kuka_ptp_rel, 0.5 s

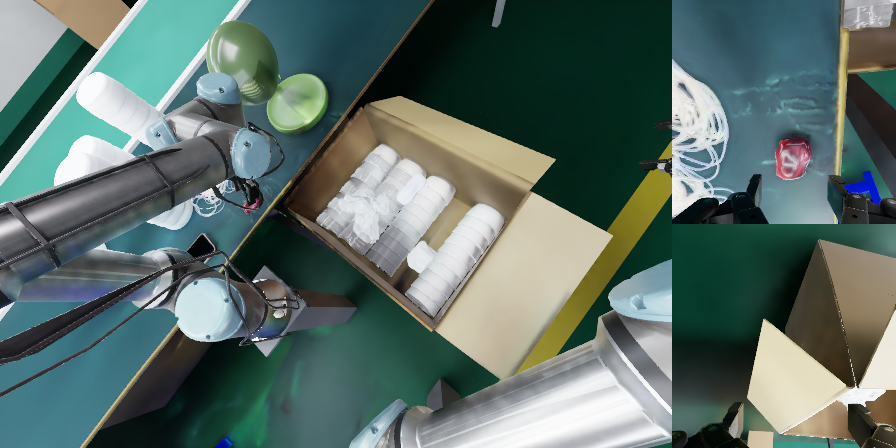R joints 73 -29 51 -85 -49 -129, 788 -191 -3, -15 73 -67, -98 -20 1, 87. L joints 103 -92 133 -103 -79 -161, 198 503 56, -50 8 -86, -15 -99 0, 60. Camera 263 -49 698, 3 40 -92, 60 -74 -31

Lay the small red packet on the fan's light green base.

L: PTP_REL {A1 0.46, A2 2.49, A3 2.62, A4 -5.24, A5 0.25, A6 0.43}
L: GRIP(59.6)
